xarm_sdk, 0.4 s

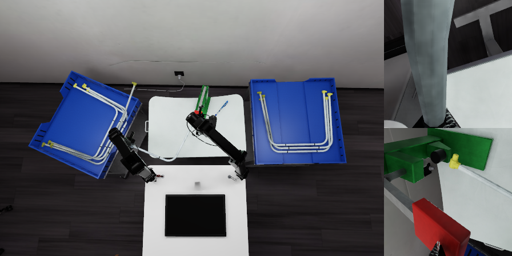R 351 -14 327, 52 8 -85, -85 15 -50, 0. L 208 425 141, -10 -21 -97, 91 -41 0, 13. Camera 6 3 1712, 20 1 -98, -3 -100 -2
right.set_servo_cartesian([350.6, -14.0, 327.3, -149.3, 8.2, -95.2])
right.set_gripper_position(0)
left.set_servo_cartesian([207.7, 425.4, 141.5, -179.9, 13.3, 65.6])
left.set_gripper_position(123)

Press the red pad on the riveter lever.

right.set_servo_cartesian([361.5, -10.9, 331.4, -147.3, 8.5, -94.9])
left.set_servo_cartesian([225.3, 426.6, 142.5, -180.4, 16.1, 64.2])
left.set_gripper_position(0)
